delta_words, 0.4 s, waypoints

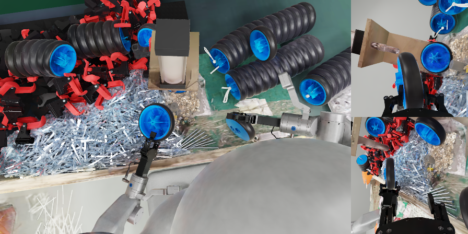R 188 729 206, -87 43 26, 49 81 31, 55. L -70 799 150, 34 -16 93, 29 96 6, 35. Camera 944, 0 96 27, 100 0 0

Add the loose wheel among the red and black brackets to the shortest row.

R left 30 down 10 near 11 tipnear 1 cw 1 tipleft 5 open 1 L right 50 away 11 tipaway 4 cw 10 tipleft 2 close 18
